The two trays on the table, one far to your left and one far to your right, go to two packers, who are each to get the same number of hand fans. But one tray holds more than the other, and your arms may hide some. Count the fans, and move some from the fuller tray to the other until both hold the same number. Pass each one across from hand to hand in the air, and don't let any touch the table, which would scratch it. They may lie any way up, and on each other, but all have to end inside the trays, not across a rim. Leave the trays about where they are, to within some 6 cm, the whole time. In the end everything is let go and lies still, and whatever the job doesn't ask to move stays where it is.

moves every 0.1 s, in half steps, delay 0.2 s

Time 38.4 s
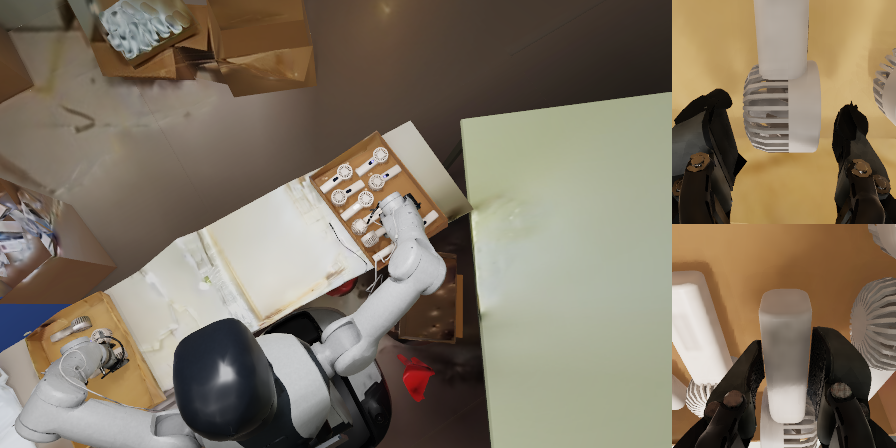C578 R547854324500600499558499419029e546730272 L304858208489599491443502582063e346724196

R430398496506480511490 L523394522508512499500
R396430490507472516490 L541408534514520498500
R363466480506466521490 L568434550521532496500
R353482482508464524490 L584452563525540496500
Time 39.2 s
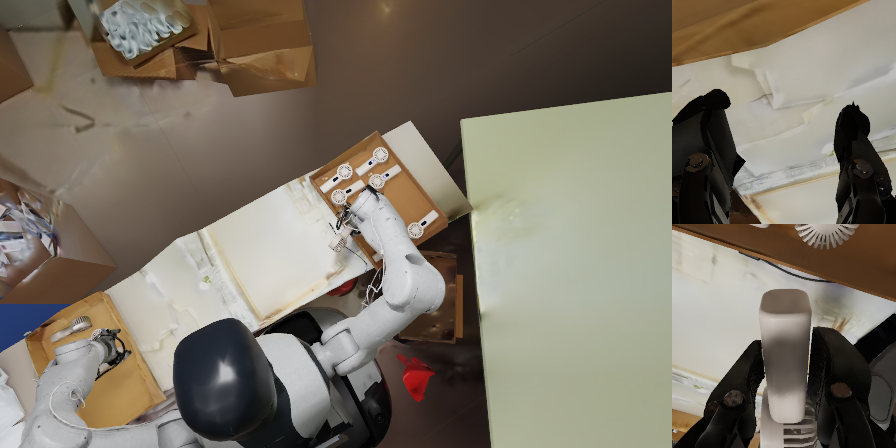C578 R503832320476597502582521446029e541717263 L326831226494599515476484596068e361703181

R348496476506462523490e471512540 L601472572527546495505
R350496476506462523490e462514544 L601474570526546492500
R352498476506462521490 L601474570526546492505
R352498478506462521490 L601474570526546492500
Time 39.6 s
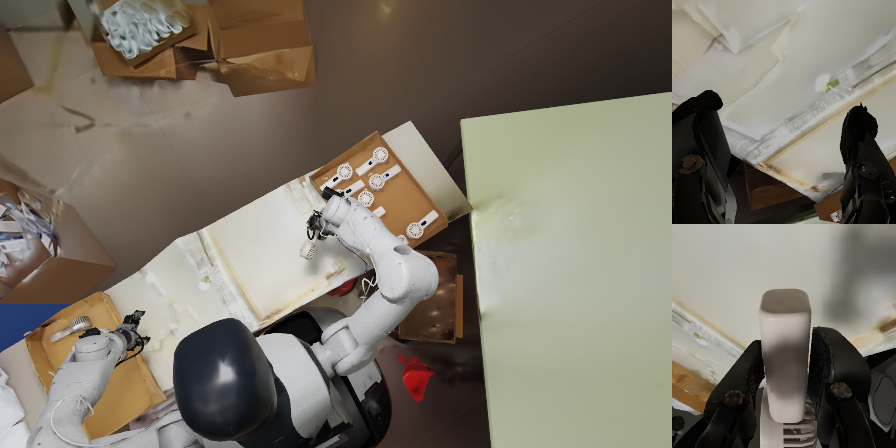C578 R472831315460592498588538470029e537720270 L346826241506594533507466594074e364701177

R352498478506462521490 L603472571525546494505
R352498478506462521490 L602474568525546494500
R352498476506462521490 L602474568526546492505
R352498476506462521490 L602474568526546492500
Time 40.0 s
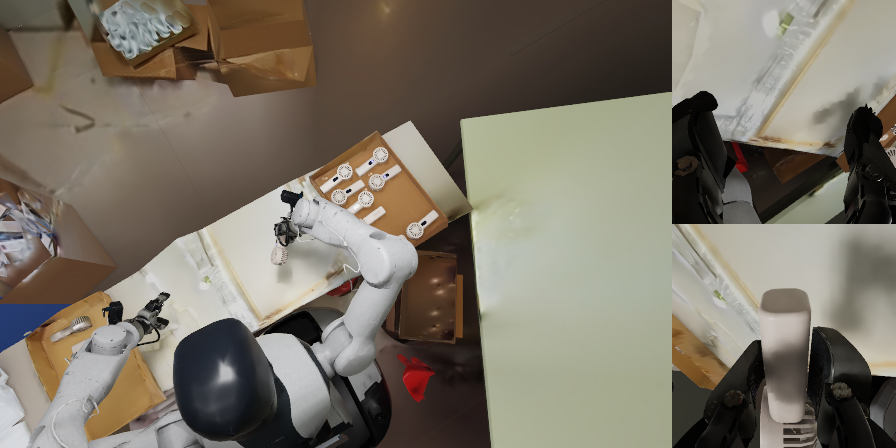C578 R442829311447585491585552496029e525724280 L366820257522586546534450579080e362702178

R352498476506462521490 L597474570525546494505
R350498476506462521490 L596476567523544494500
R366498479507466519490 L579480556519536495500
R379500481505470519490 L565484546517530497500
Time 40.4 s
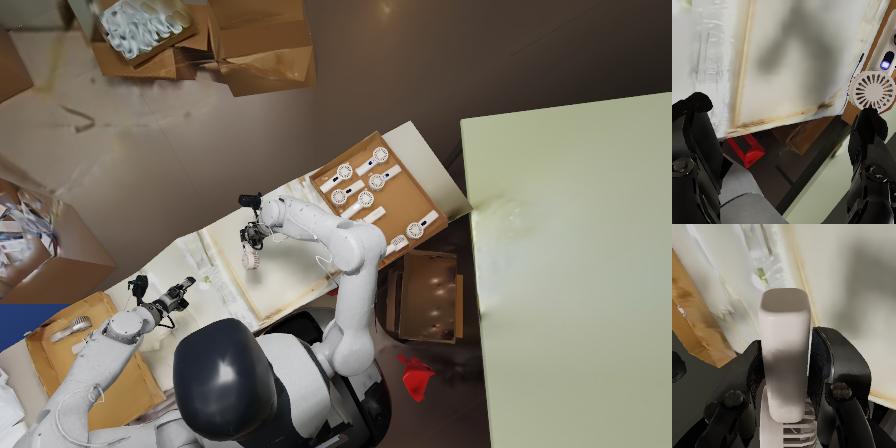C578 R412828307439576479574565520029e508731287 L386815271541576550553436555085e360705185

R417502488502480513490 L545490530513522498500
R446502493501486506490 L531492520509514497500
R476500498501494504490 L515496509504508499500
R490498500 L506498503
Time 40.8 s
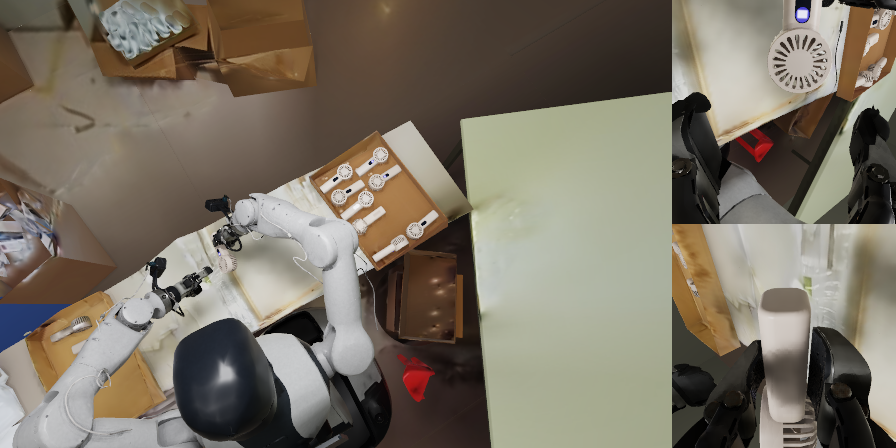C578 R394828304436571471563570533029e495737290 L396812278550571550559430540085e359707191

hold
hold
hold
L509510508
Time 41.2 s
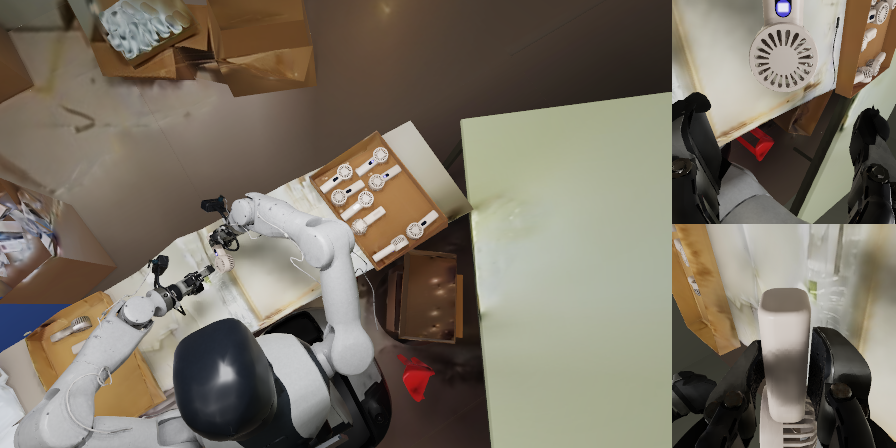C578 R393828304435571471562571533029e494738290 L396812278551571549560430538085e359708193

L515520517
L531544530
L543560542
L544560538
L537552533
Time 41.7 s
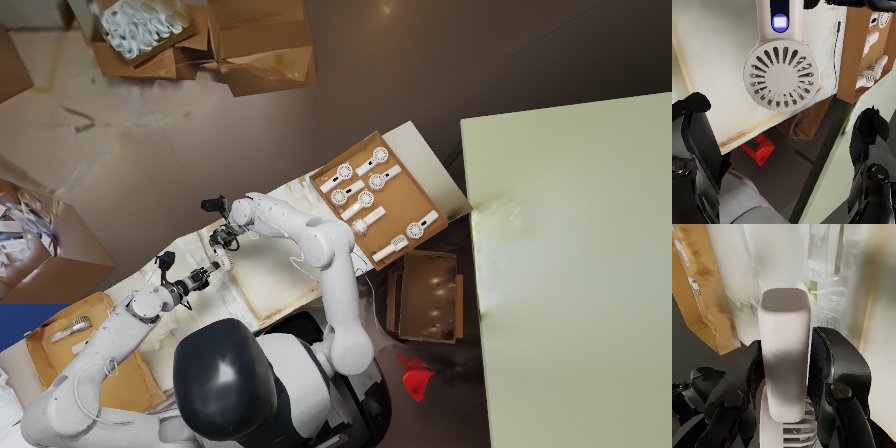C578 R393828304435570471562571533029e494738290 L402819284551571550560430538085e360712201

L524536525
L519526518
L508512510500498500460
L503504505500498500460
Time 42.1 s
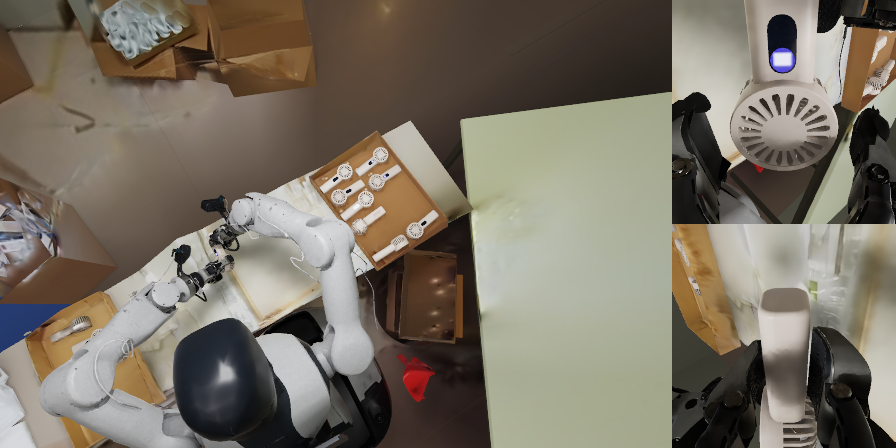C578 R393828304435570471562571533029e494738290 L407827289551571549560430538085e362717210

L500500502500498500460
L500500500500500500460
L500500500500500500460
L500498500500500500460
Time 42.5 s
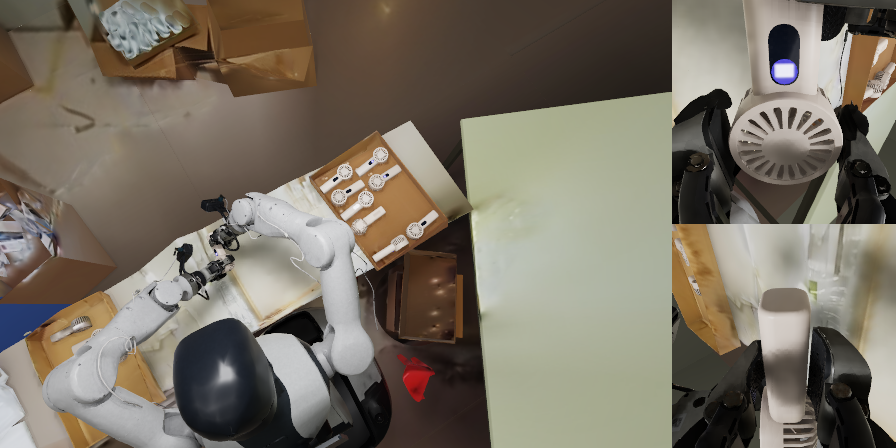C578 R393828304435570471562571534030e494738290 L408828290551571549560430538063e363718212

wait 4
R500500498500500500526
R500500498500500498526
R500500500500500498522
R500500500500500500506
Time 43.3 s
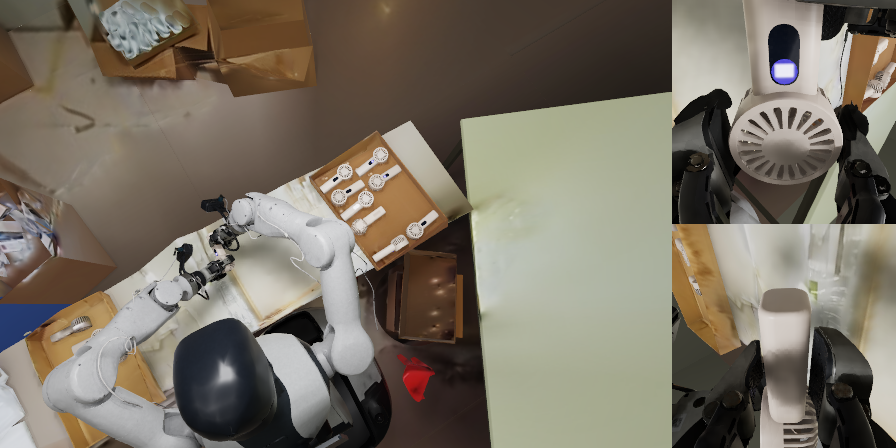C578 R393828304435570471562571533049e494738290 L408828290551571549560430538063e363718211

hold
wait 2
R510492504
R519482507
R543458520 L490498496
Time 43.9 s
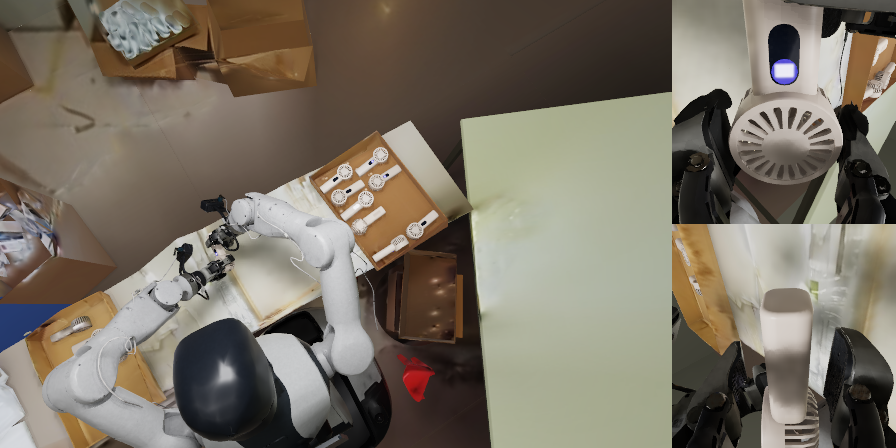C578 R393827303435570471562571533054e495737290 L408828290551571549560430538063e363718211

R564442529 L479496490
R593446549503512492500 L450490473
R616460557505522485500 L428486459
R627488561506532479500 L407486439497498506490
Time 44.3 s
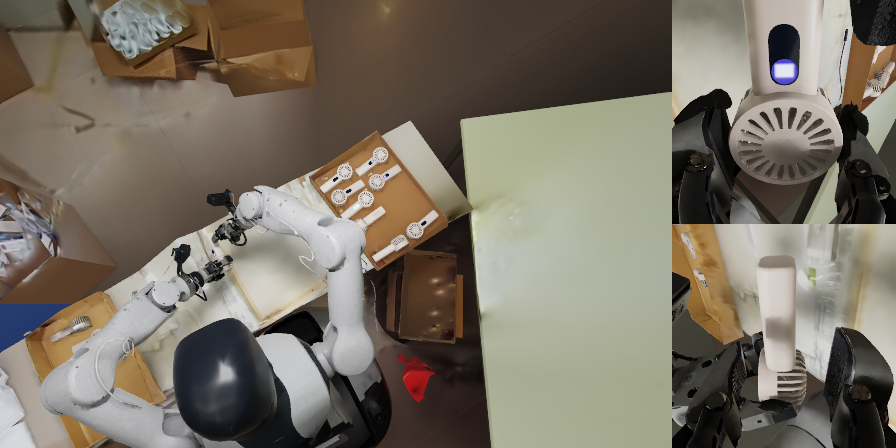C578 R405818309436571473564570532054e504732288 L404826287551571549561430538063e361716208

R629508563508538477500 L400488424495498507490
R631520561506540475500 L402496408492496511490
R631520561506540475500 L408506399489496514490
R629520561506540475500 L418512388487498518490
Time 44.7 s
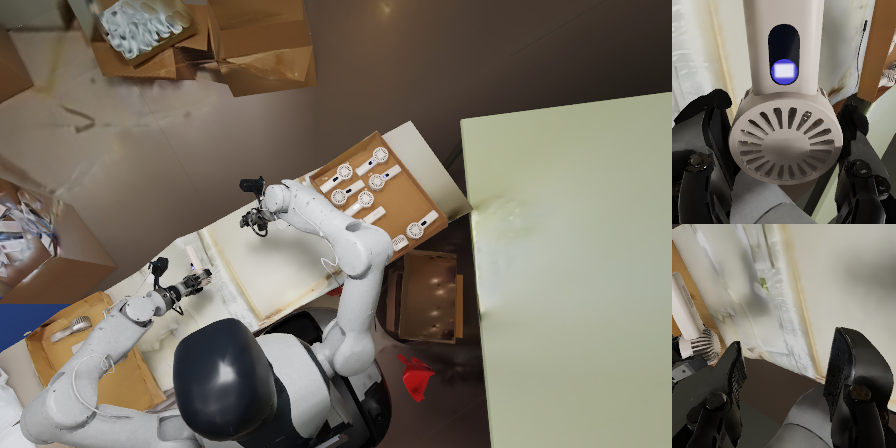C578 R431819322444582491581557516054e518725282 L385824273547575547564434540063e357712196

R629520561506540477500 L422514387486496520490
R631520561506540477500 L427516386486496520490
R631522561506540475500 L427518386487496518490
R629522561506540475500 L425518385487496518490
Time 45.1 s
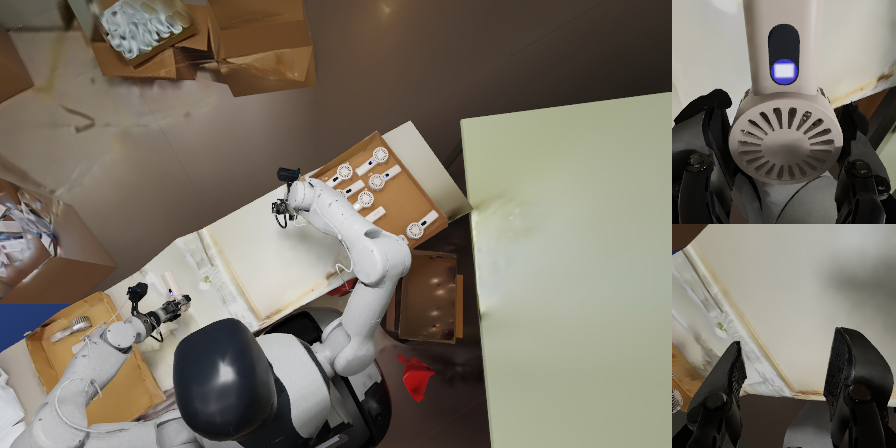C578 R457823335459591509591542494054e526721277 L369827250536585540572448546063e359706184

R631522561506540475500 L425518385486496520490
R633520562506540475500 L427516386486496520490
R633520562506540475500e491500505 L427516384486496520490
R631522561506542475500e486506512 L425518383486496520490
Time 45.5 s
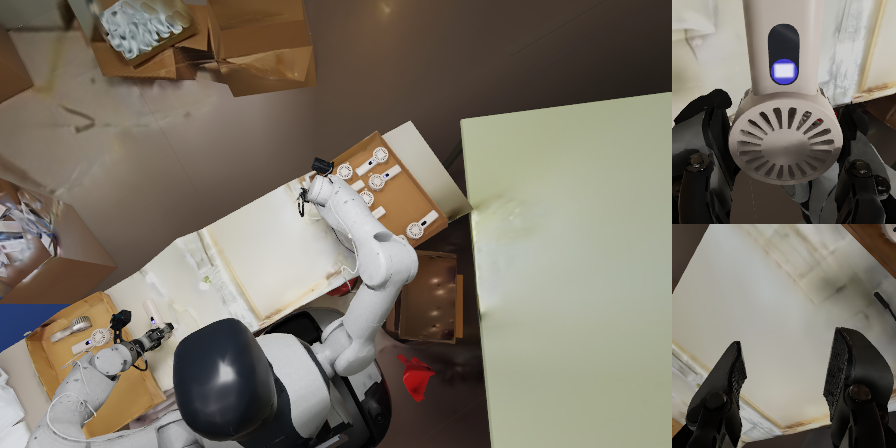C578 R484828347480596522592526470054e528721276 L354831227523592532577463551063e362702177

R635524562507542473500 L427518384486496520490
R634524560505540472500 L427518384486496520490
R634524560505540472500 L427516384486496520490
R634524560506540475500 L429516384487496518490
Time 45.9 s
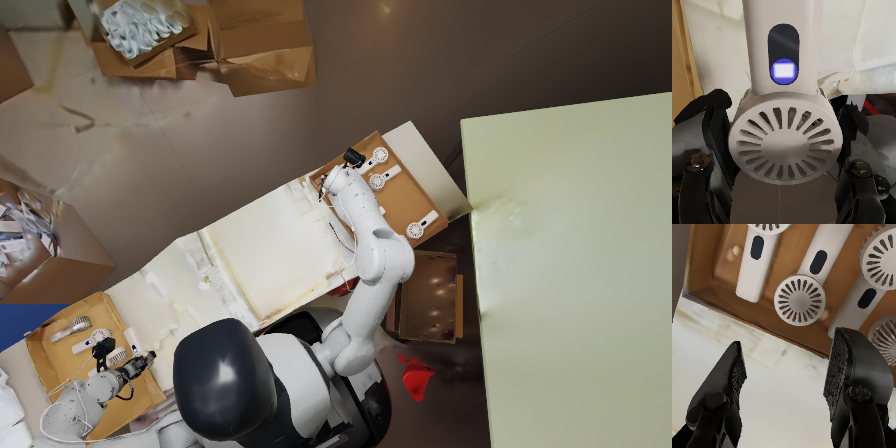C578 R510832359505596528582513445054e526724279 L339835204509597523581479554063e364700173

R634524558506540475500 L427518386487496518490
R619522549504536476500 L434516399487496518490
R604520544504530478500e467554539 L444514411489496514490
R572516531502520486500e469540529 L462510439492496509490
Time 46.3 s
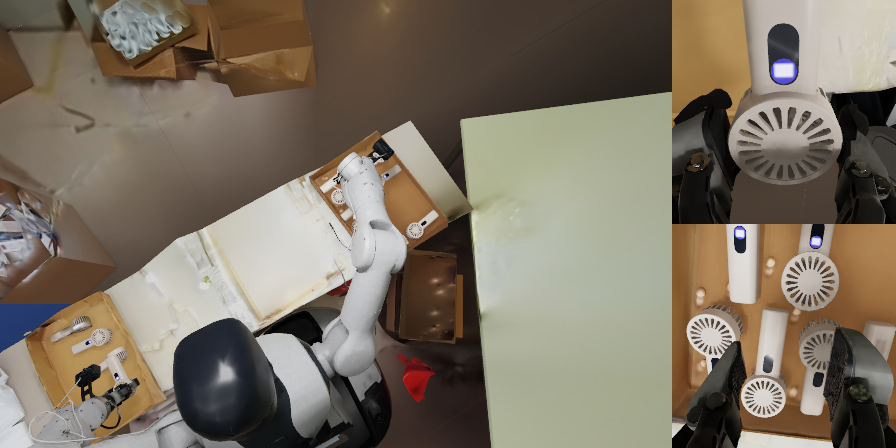C578 R535835370528592528565503424054e523732286 L325838183496599515582495556063e362701171

R550508519500512488500 L473506455495496507490
R523502508501506494500 L487502480
R510500504 L494502489
L497502495
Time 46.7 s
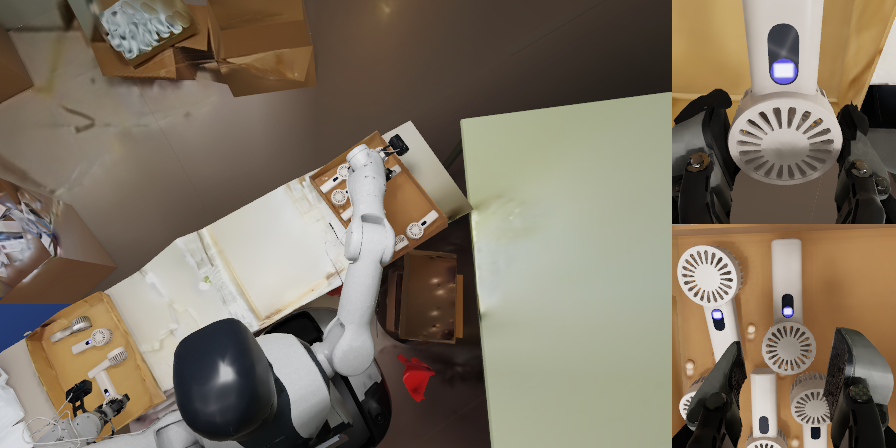C578 R546837375537589526557500418054e519738290 L320839174492599511582500558063e360703170

L497500495
L497500495
L497500495
L496500497
L496500497
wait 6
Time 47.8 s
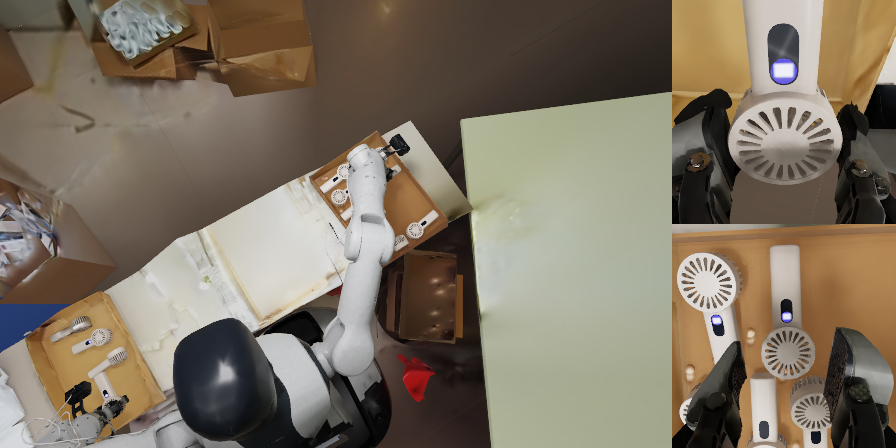C578 R546837375538589526557500418054e519740291 L320839174491599511582501558063e358704170

R504514503498498502500 L500514498
R507528505495498505500 L500530500
R518560511490498512500 L500562502
R523582518489496516500 L499584504
R531590518492498511500 L504590503498502498490
R530588515493500507500 L501584504
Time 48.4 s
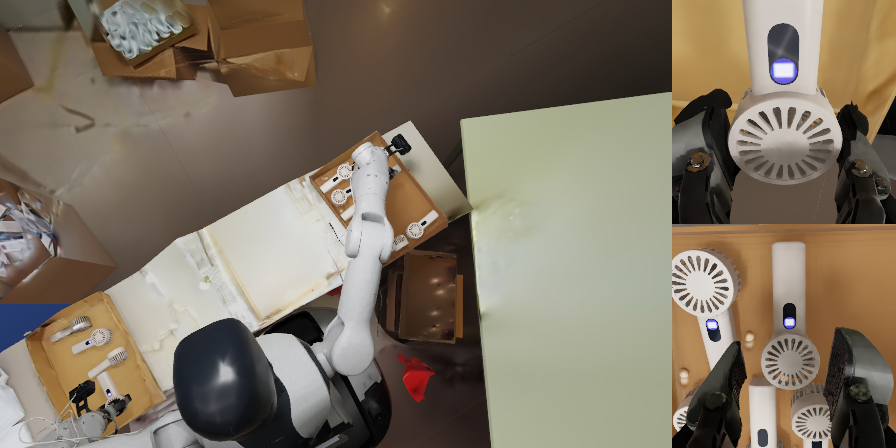C578 R548847377530593522560500420054e520749294 L319850174490599511581502558063e351710169

R522572512 L501566506
R521558510 L501552506
R513540508 L501534504
R509532506 L501524504
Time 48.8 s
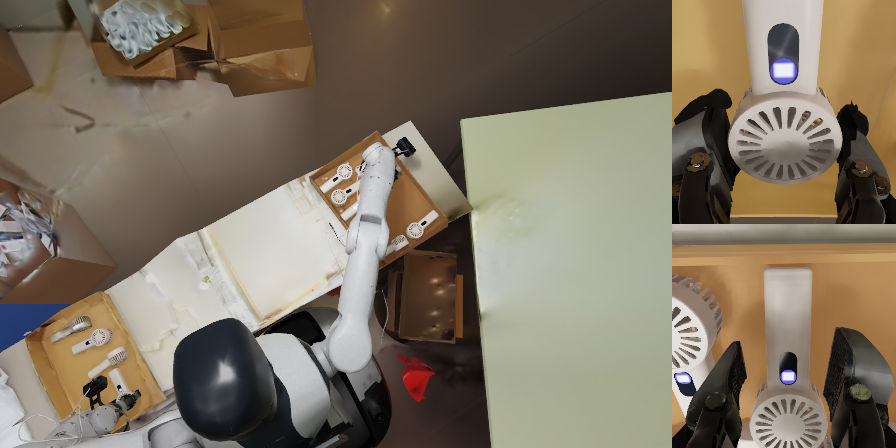C578 R553861380527595519560499420054e520767297 L319863174491599510582502557063e342720166

R506518501502500500460 L500512502502500500514
R504508499500500500460e500502500 L500504502502500500511
R498500500500500502460 L500500502500500500509
R502498502500500498466
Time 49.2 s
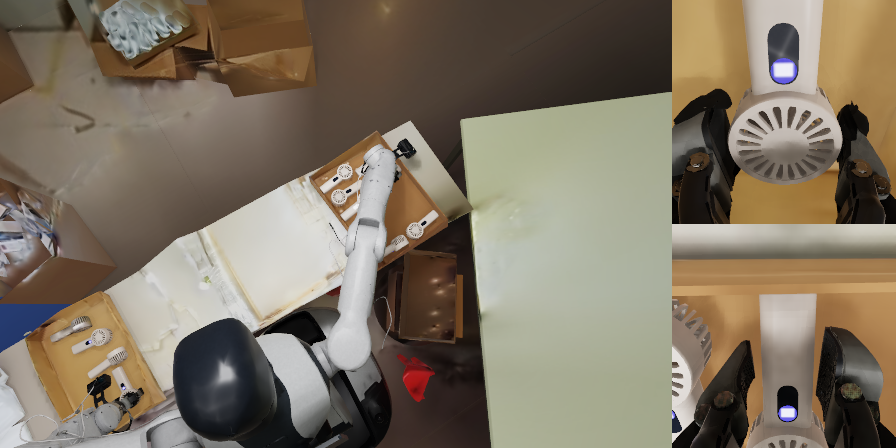C578 R554865381526595519560499420035e520775296 L319866174491599510582502557072e339724165

R498498502500500500466
R498498502500500500466
hold
hold
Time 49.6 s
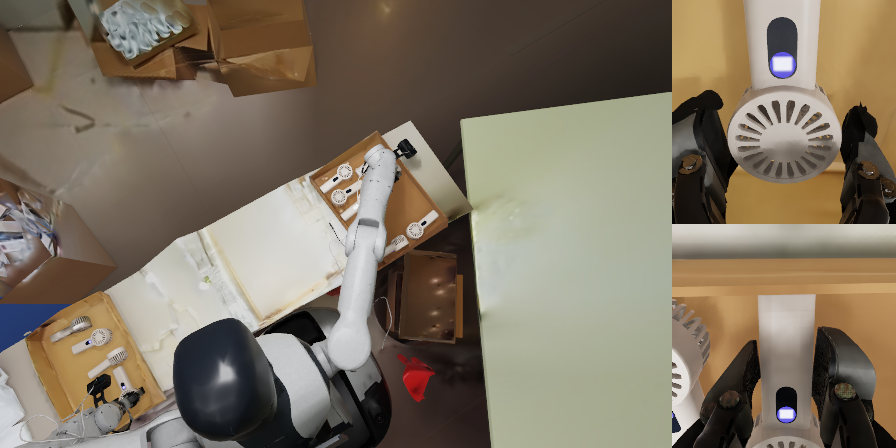C578 R554865381527595519560499420035e520775296 L319866175491599510582502557073e339724165

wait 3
R498484500 L502490498
R498470500 L502480498
R498432502 L505456497
R497402504 L507438497
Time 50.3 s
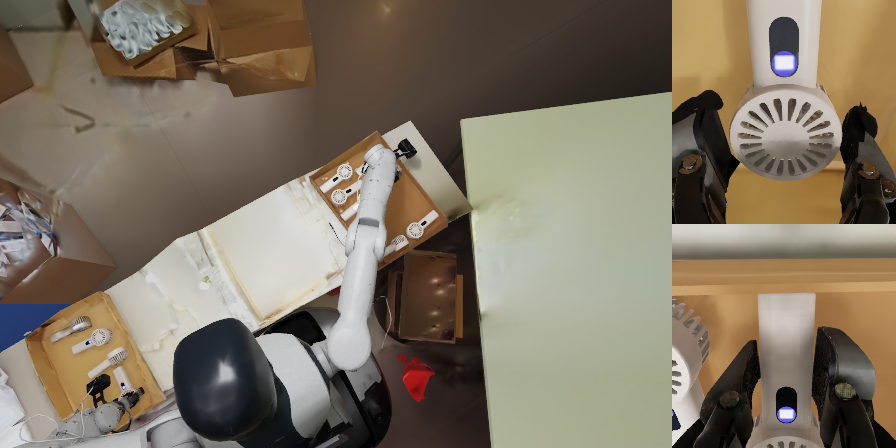C578 R554863380527594519560498420035e520770296 L319865174491599510582502557073e341721166

R487370502504498503490 L505412497
R476360496503496505490 L506396499
R445382480502488511490 L513398517502498498500
R418410469502482514490 L527410533505498495500
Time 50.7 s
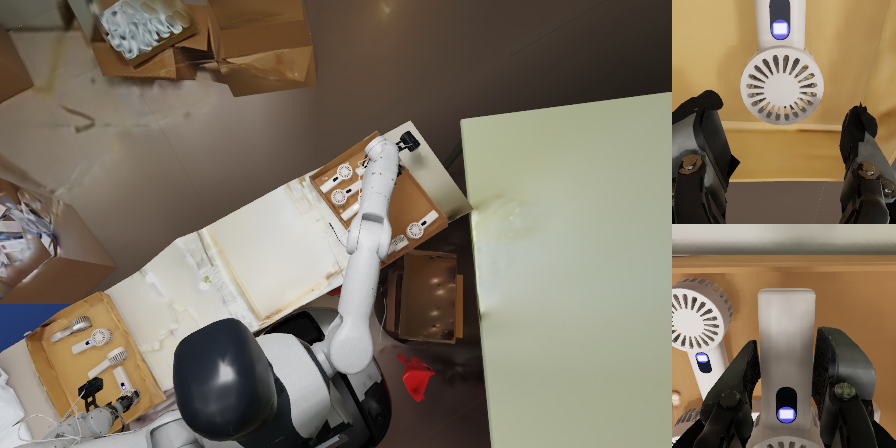C578 R553841380527594519561499421035e521752294 L320849174491599510582501557073e351710169

R389452452501474520490 L546434561510498492500
R375474446502470521490 L557452579512496490500
R365492436500468522490 L571466594515498486500
R357494436500466522490 L572474598515498486500
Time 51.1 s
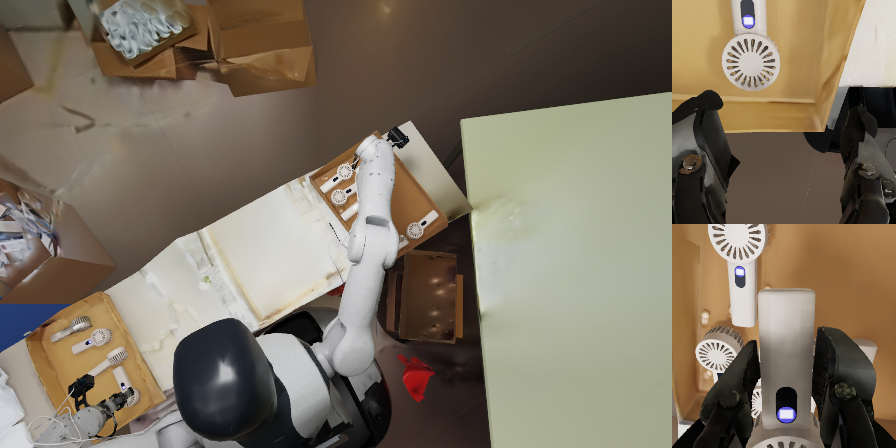C578 R534830372513596523573507432035e521732286 L328835184497599515580494560073e365700171

R357496436500466522490 L574476598513498486500
R357496436500466522490 L573476596513498486500
R357496435500466522490 L573476596513500486500
R357496435500466522490 L573478596513500486500
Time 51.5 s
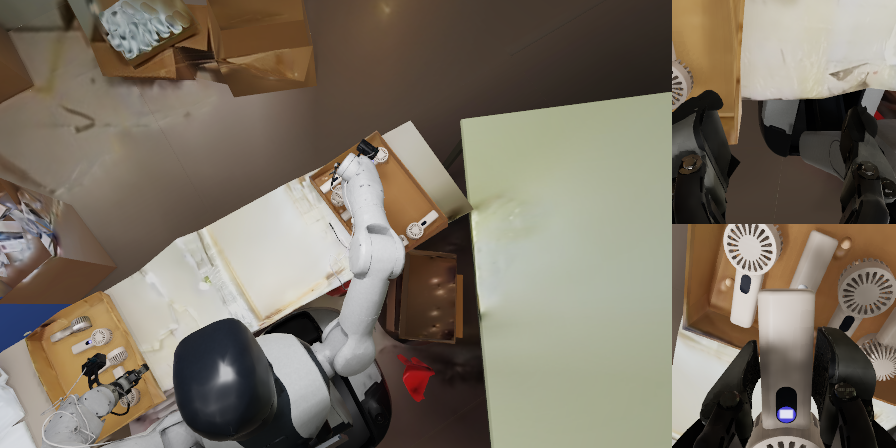C578 R506830360492597524585519451035e522723280 L342830204506597525576480562073e371697172

R359496435500466522490 L573478596513498486500
R359496435500466522490 L575478594513498486500
R359496433500466522490 L575478594513498486500
R359496433500464522490 L575478594513498486500
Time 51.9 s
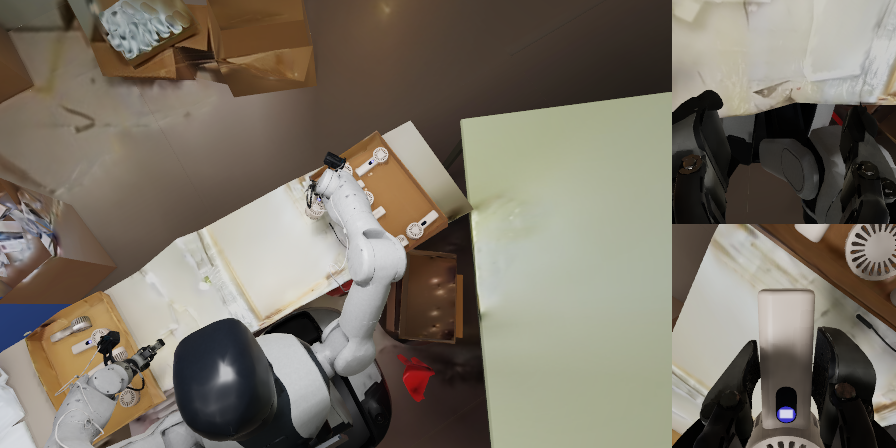C578 R478830347473594521590533471035e521720277 L356825224514593533571467562073e373696172

R360500431501464520490 L575478592513500486500
R360500431501466520490 L573476594515500486500
R360500431500466522490 L570476598515498486500
R362502431498466522490 L571478596513496486500
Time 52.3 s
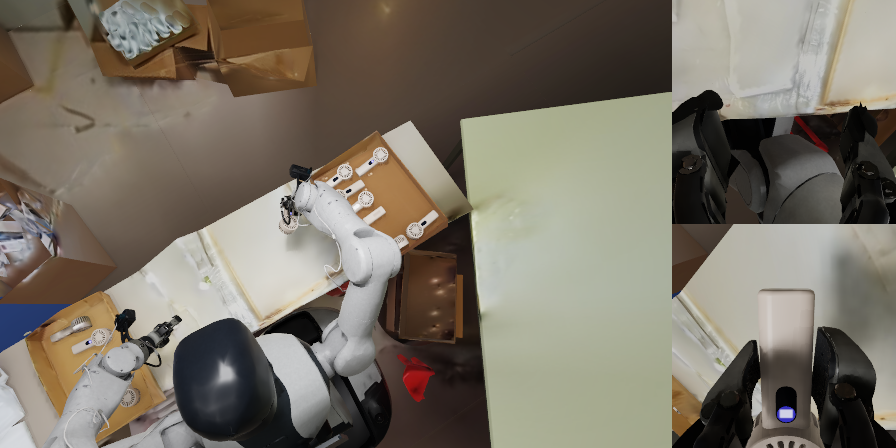C578 R450829335455588513588546493035e517721279 L370820243522588542566454560073e372697175

R362502429499464520490 L573478596513498486500
R362500431501464520490 L573478596515498486500
R362500431501466520490 L569478593515498486505
R362500431501466520490 L568480589513498486505
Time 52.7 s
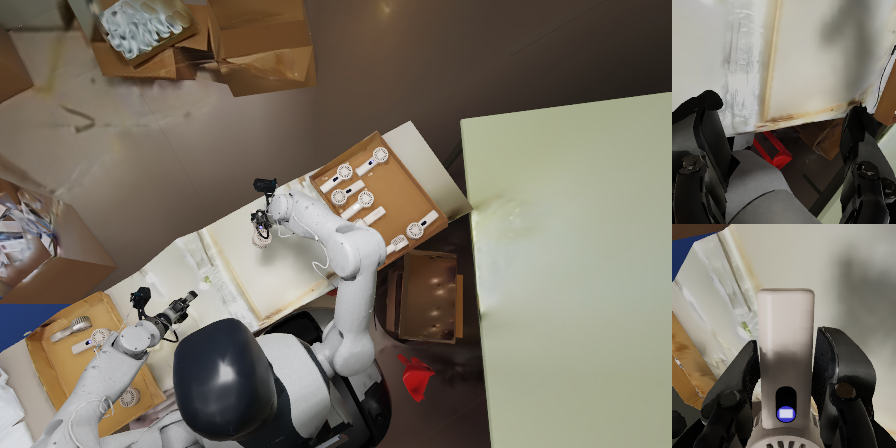C578 R422829322441580501580559514035e508725284 L384816263529581551558442557073e369699182

R375500438499470520490 L556484575510498490500
R390500444499472518490 L546488561508498491500
R426502461500480512490e451524504 L531492542505498495500
R450500473499488508490e464512500 L521494530505500497500
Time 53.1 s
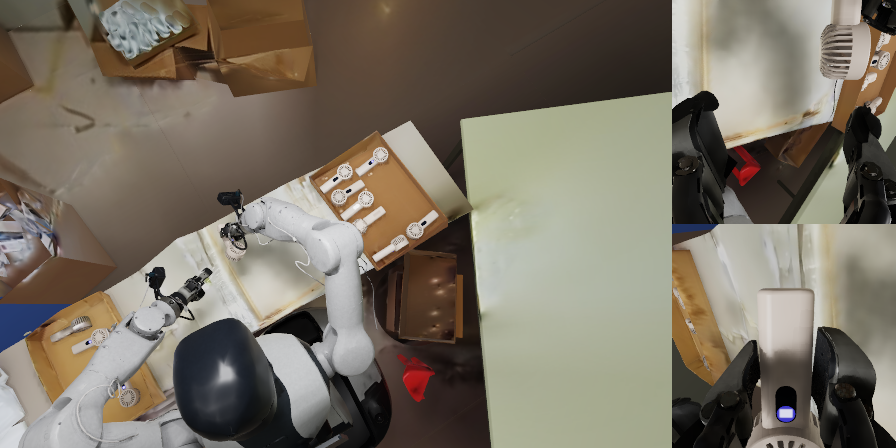C578 R397829310432572487566568530035e496731287 L396812278535574558551433554077e367702190

R478500488 L510498514
R493498495 L503498505
R496496497
R496496497
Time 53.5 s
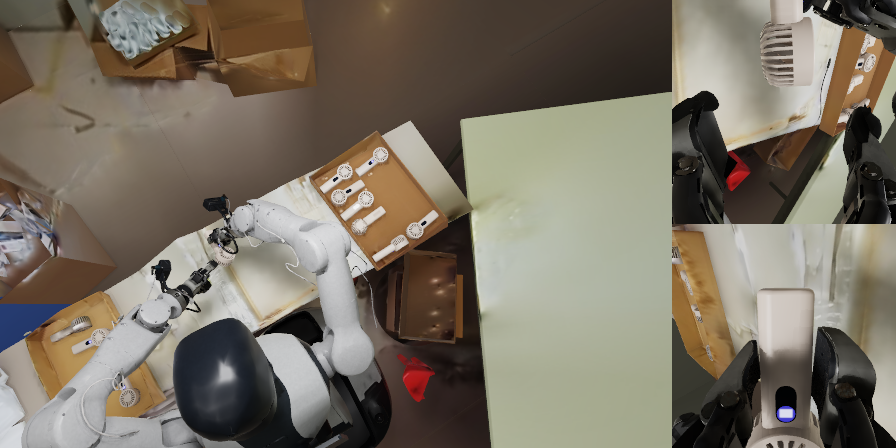C578 R391829307430570484563570533035e491734287 L399811281536572559550432553077e367703193

R496496497
R497496495
R497496495
R498496498
R498496498
R498498498
R498498498
R498496498
R498496498
R498498498
hold
R498498498
R498498498
R498498498
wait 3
L506512511
L511522520
L521546540498500502500
L529562556
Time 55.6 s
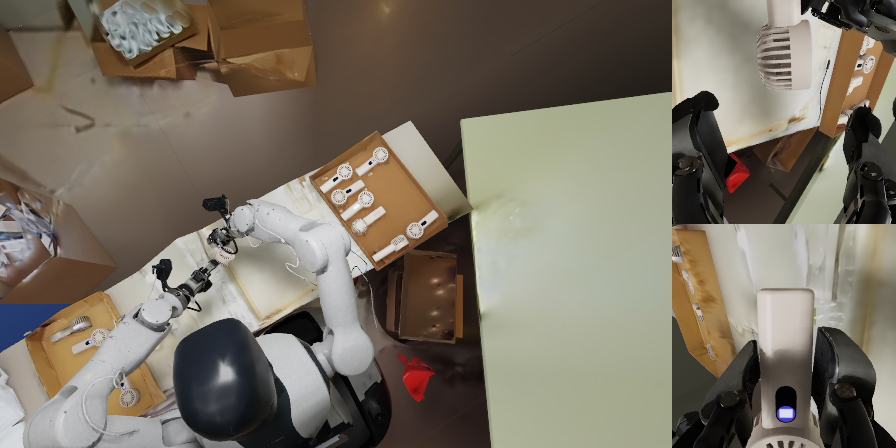C578 R391829307430569483562571533035e491734287 L400813283536572559550432553077e368705197

L532562550
L525554541
L517538529
L512528522
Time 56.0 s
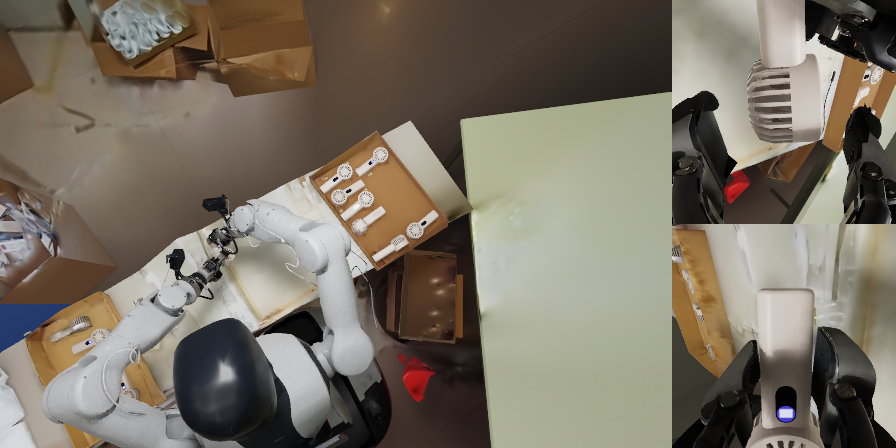C578 R391829307430569483562571533035e491734287 L405824293535573559551433553077e370711209

L506512513498500500460
L503504507498500500460
L500500502500500500460
L500500502500500500460
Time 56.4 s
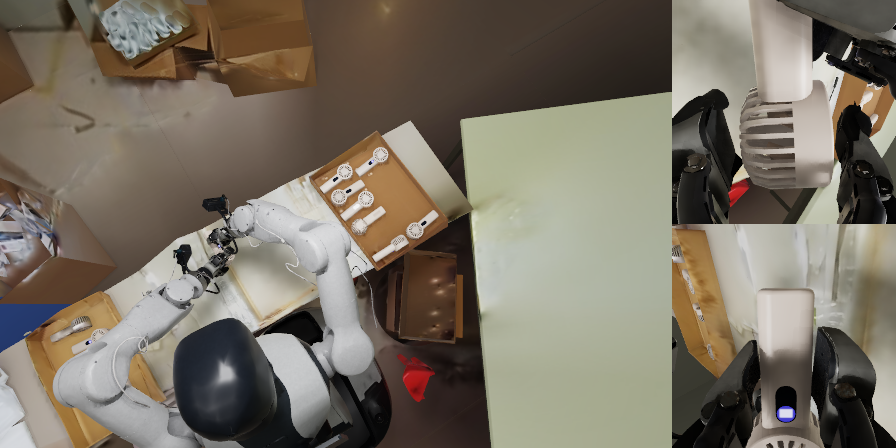C578 R391829307430569483562571533035e491734287 L407828295535573558551433554054e370715214

L500500502500500500460
L500500502500500500460
hold
hold
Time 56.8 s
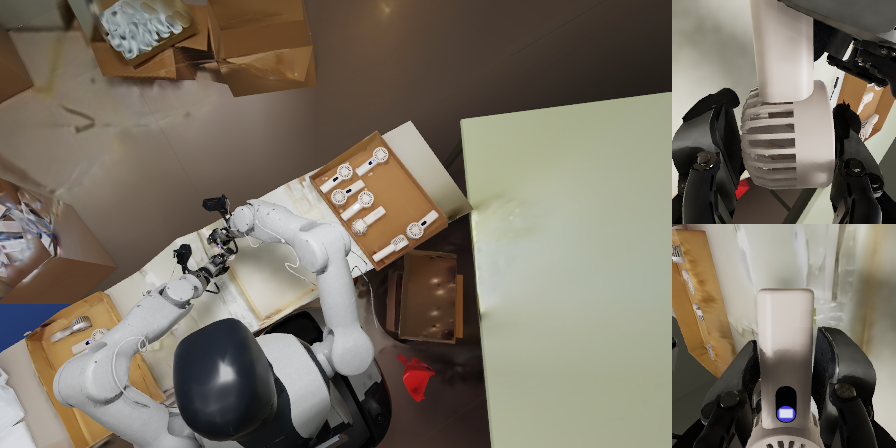C578 R391829307430569483563571533035e491734287 L407828296535573558551433554054e370715214

hold
hold
R500498500500500500526
R500498500500500500526
R500500500500500500523
R500500500500500500506
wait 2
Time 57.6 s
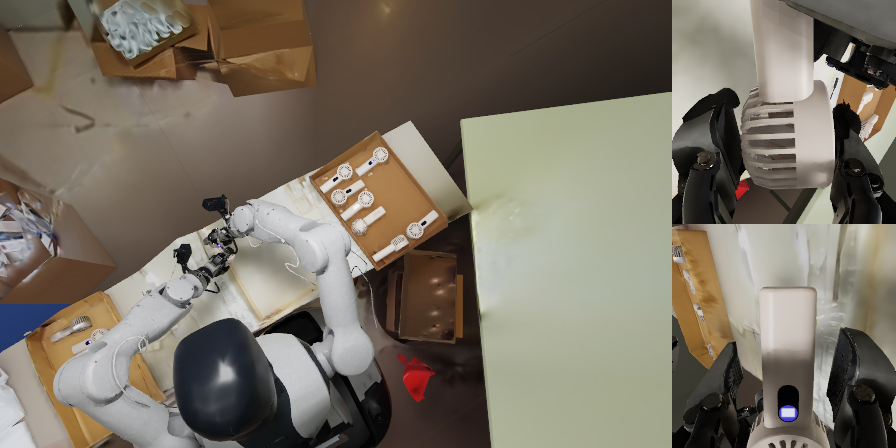C578 R391828307430569483562571533060e491733287 L407828296535573558551433554054e370715214

hold
R510494502
R517486505
R538466513 L487496492
R554452516 L476494486
R580448532503508494500 L442488470
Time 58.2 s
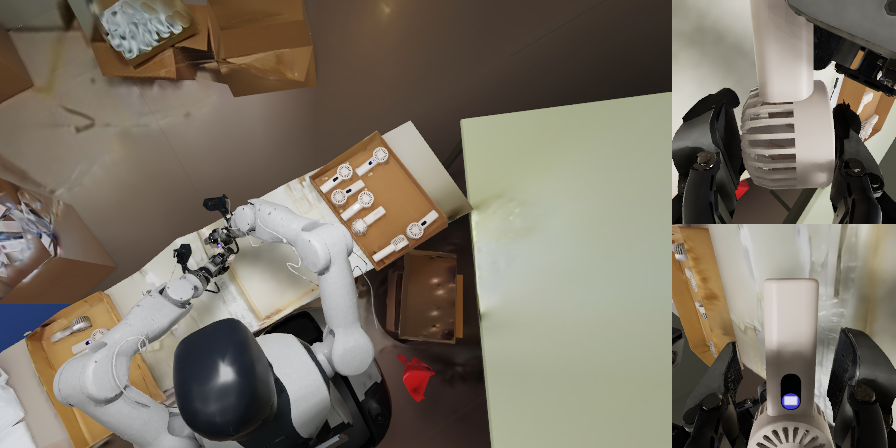C578 R394825307430569482562571533060e495731286 L406827295535574558551433554054e369714213

R598452543504516489500 L420482456500498500490
R611476560507528483500 L396484435496488501490
R612500566508534479500 L386488421491482503490
R614518569506538475500 L387498405485472505490
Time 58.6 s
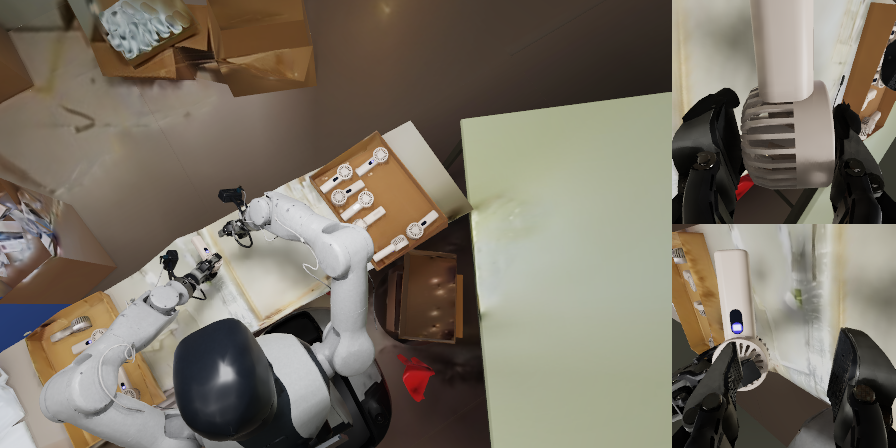C578 R412817315434574491570566527060e506723282 L392825287534574558550434556054e365711204

R612520570506540475500 L392506400481466507490
R612520570506540475500 L401512393479462506490
R612522570506538475500 L401514393479460506490
R612522570508538475500 L403516390479458506490
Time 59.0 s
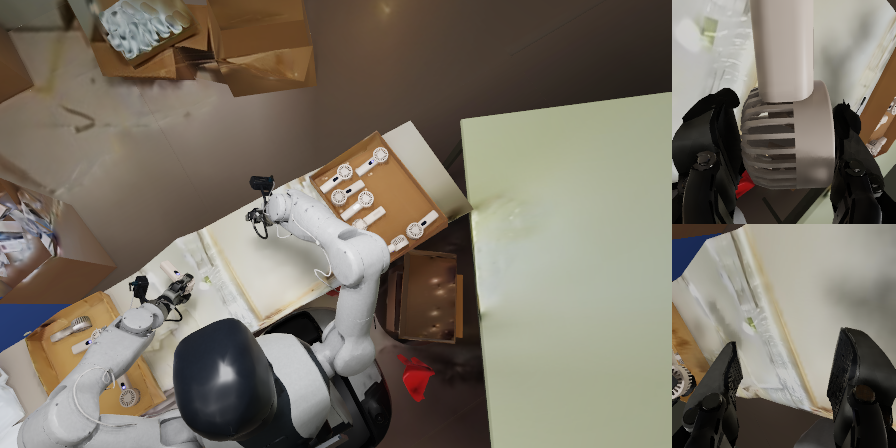C578 R434821329448585511586551508060e513718277 L370826267518583553538444574054e363705191

R614522571508540475500 L401514391478458508490
R614522569506540475500 L403516390476458508490
R614522569507540473500 L401516391476458508490
R614520571509538473500 L402516389476460508490
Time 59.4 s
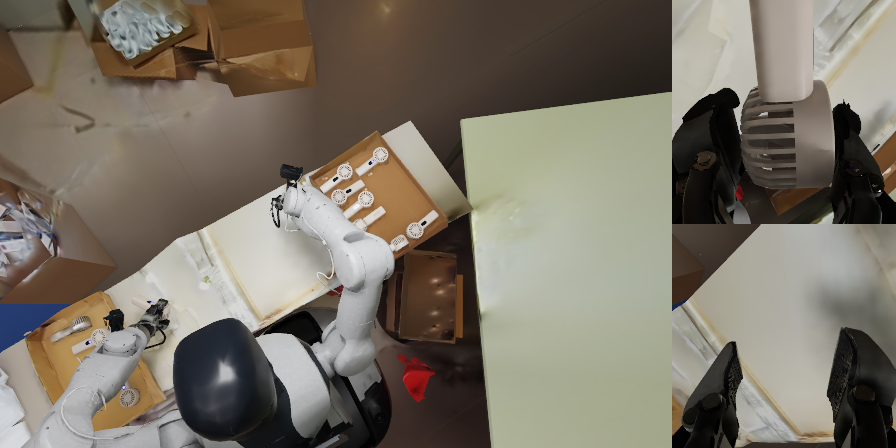C578 R457826342469591527592536485060e514717276 L351829245500591542516459590054e365701182

R614524569507538473500 L402516389476460508490
R614524571507540473500 L402516389476458508490
R614524571507538473500 L399516391476458508490
R614524569507538473500 L400516389476458508490
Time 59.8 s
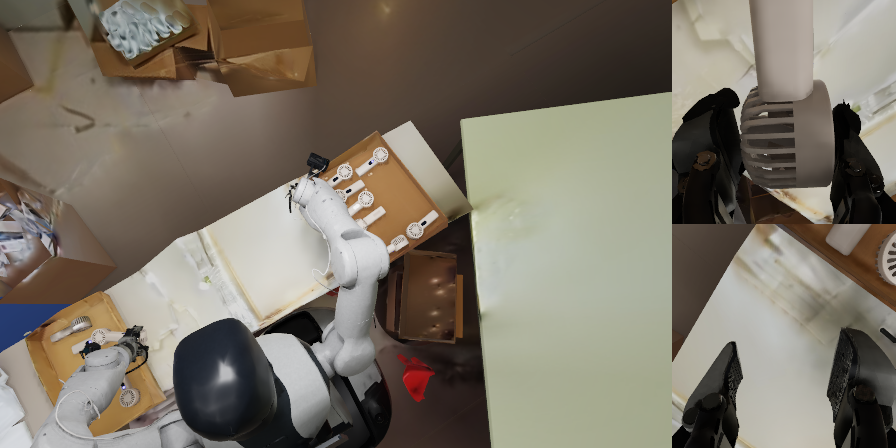C578 R480830356495593536590520461060e511719278 L332833222486596524491475596054e366700180

R616524569507540473500 L400516387476458508490
R612524566507538473500 L400518387476458508490
R610524566507536473500 L400518387476460508490
R596520557506532477500 L412516399478464508490
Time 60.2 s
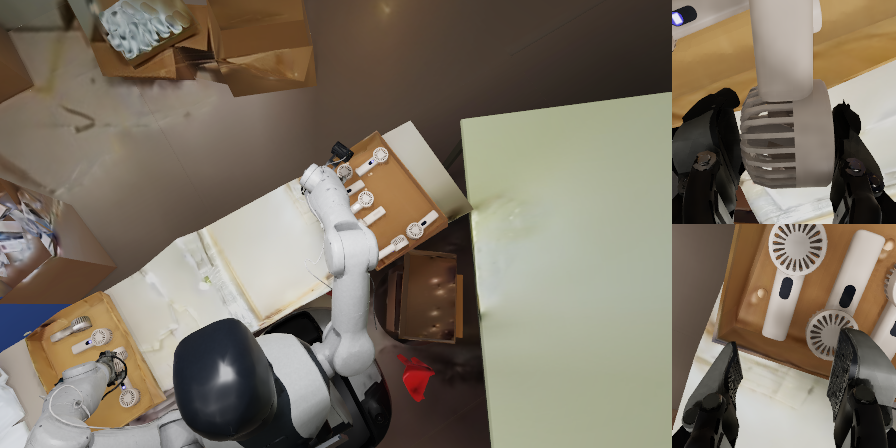C578 R503834369522590538578507438060e506727285 L312836200478597502464490593054e362703182

R581516549505526481500 L422514409481468507490
R555512534504518487500 L448510438485478504490
R541510523502512490500e475534514 L465506457491486503490
R523504510501506496500e479518506 L483504481496494501490
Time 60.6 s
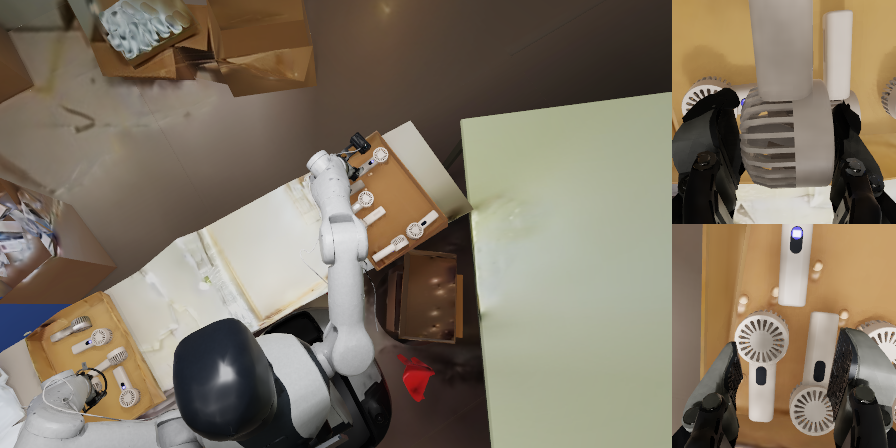C578 R518837379540585535566500425060e502736290 L298838183475596484445500583054e356708185

R511498506 L494502489
R504498503 L499500496
hold
hold
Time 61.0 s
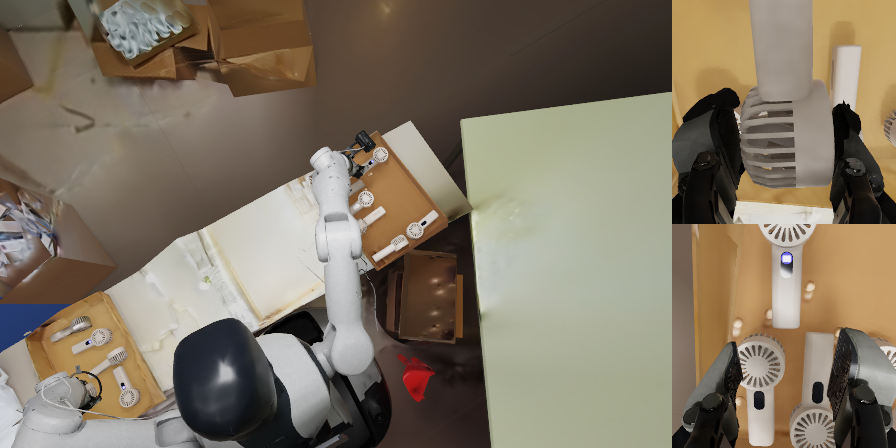C578 R521838380542584534564500423060e500740292 L296839180475595482443501582054e354710186

R506512503 L499514496
R509528506498502502500 L497528495
R516562511495504505500 L497560495
R523588518493504507500 L493584495
R531594520493502505500 L496592489
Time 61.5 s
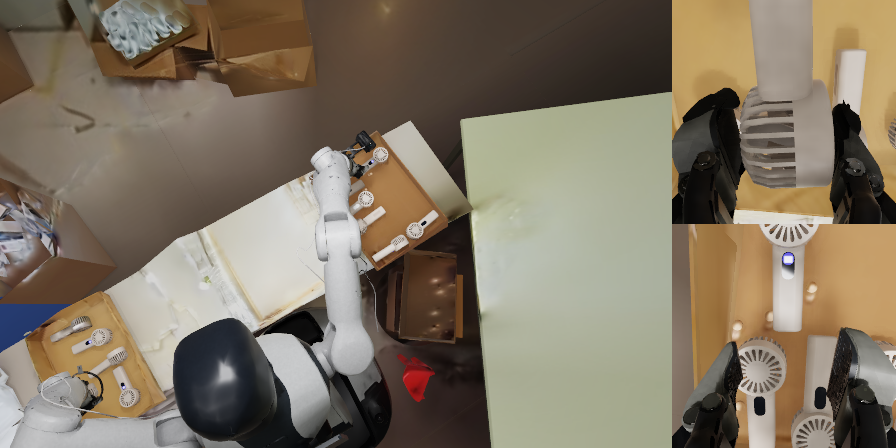C578 R522843382541585533563500422060e500746294 L295844180475595482443500582054e350714187

R535586522 L494584489
R531566520e500584510 L493566491
R524552514 L495550495
R520532512 L496534497
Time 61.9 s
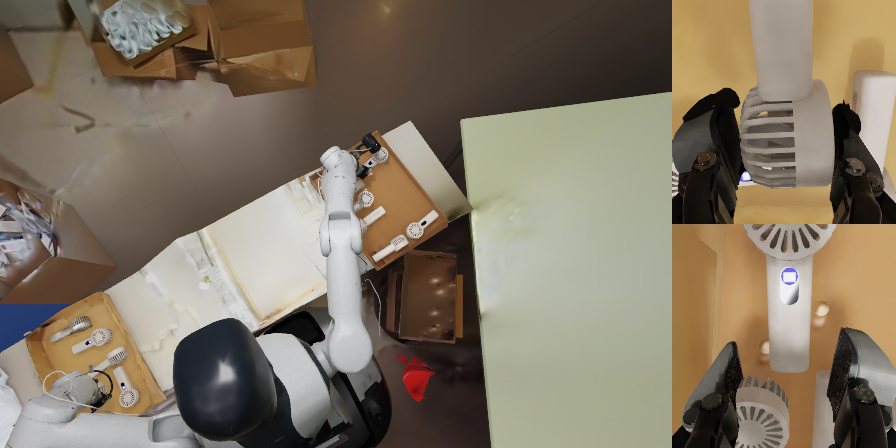C578 R527859386538587530562500421060e502762297 L294860178475595482442501582054e341724187

R515524507 L498524500
R512512502500502498460 L498512500500500502514
R506506499500502500460 L500504502500500502511
R502500500500500500460 L500502502500500500509
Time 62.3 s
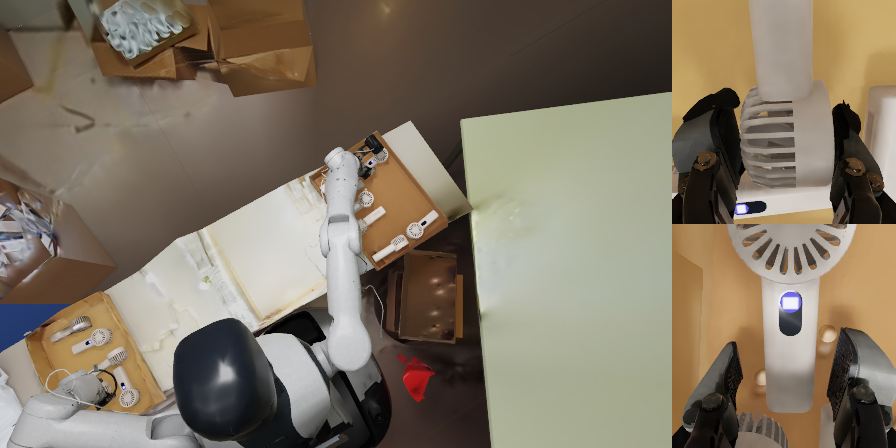C578 R530864387540587530562499422048e502770298 L293865178475595481442501582054e339729188

R502500500500500500466
R502500500500500500466
R502500500500500500466
hold
